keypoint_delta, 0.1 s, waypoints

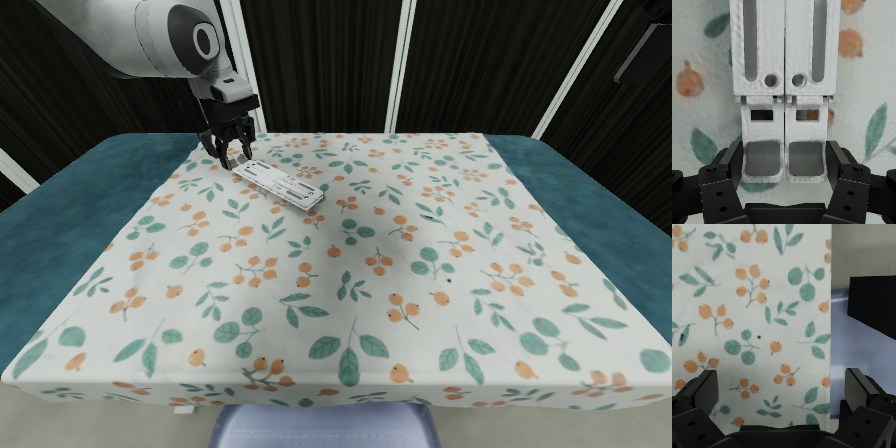R 238 53 177, -1 100 -2, -4 -2 -100, 85. L -254 320 554, -1 100 -1, -60 -1 -80, 54. Camera 361, 0 71 71, 100 0 0

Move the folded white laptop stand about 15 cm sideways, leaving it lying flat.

L491507502526500533478499469
